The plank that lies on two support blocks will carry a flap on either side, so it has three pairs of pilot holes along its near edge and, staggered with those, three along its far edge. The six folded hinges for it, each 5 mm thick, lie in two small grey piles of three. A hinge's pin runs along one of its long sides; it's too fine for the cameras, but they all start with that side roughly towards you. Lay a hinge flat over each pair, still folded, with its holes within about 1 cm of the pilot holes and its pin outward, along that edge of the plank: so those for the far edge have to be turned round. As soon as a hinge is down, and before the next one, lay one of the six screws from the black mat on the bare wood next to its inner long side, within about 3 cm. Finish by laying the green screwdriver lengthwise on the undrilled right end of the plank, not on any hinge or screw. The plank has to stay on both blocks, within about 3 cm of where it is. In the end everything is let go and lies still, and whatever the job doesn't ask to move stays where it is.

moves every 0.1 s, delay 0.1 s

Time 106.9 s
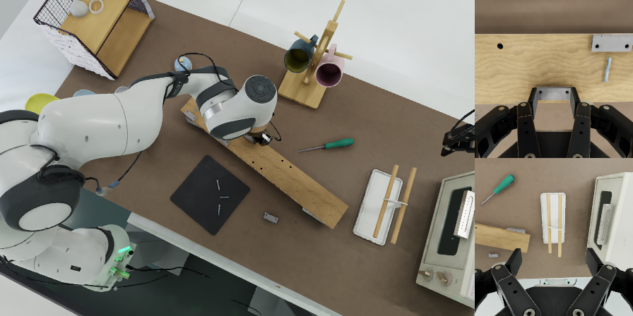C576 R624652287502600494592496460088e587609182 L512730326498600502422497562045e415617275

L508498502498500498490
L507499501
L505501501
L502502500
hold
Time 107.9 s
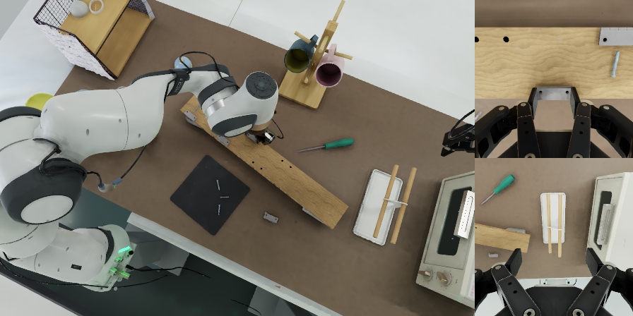C576 R624652287502600494592496460088e587609182 L515730327500600500422500562045e415619277

L498498500
L498499500
hold
L499498500500500500517
L499498500500500500517
L499496500500500500517
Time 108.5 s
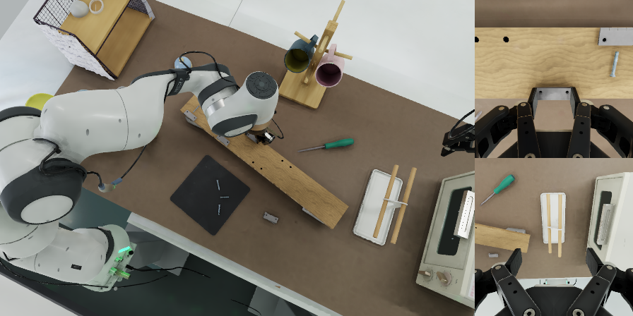C576 R624652287502600494592496460088e587609182 L515730327500600500422500562047e415619277

L499494500500500500514
L497489498500496500500
L496484496500492500500e493493493
L488482485500485500460e488485481
L480482474500480500460
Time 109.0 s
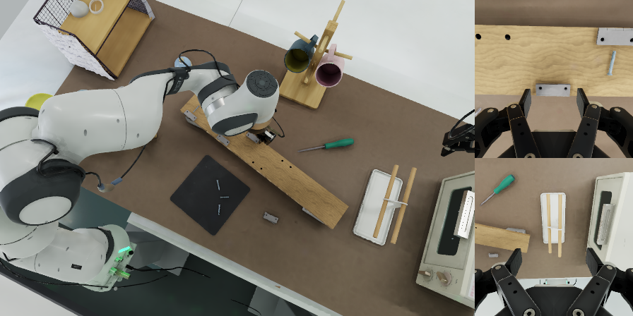C576 R624652287502600494592496460088e587609182 L514728327500600500419500559062e415618276

L471487464500478500460
L464492457500478501476
L465495461501481500493
L464499463502482500500
L464502463502482499500
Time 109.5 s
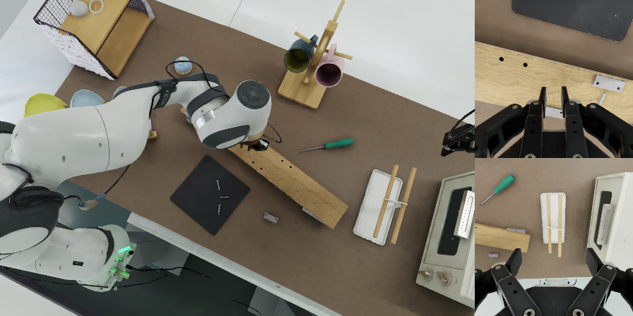C576 R624652287502600494592496460088e587609182 L507724315499600498408499539022e410611265

L464505463502482499500
L463509463503482499500
L463511463503481499500
L464512465504482498500
L465517467504480498500
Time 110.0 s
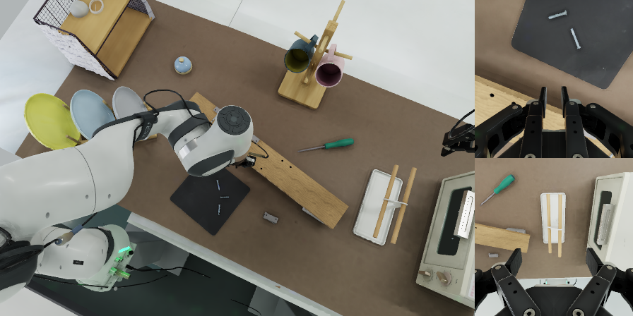C576 R624652287502600494592496460088e587609182 L497727300498600497402499520022e407606248

L467520469504478499500
L474517477504482499500
L480519482503481498500
L486519486503480498500
L490516490502483497500
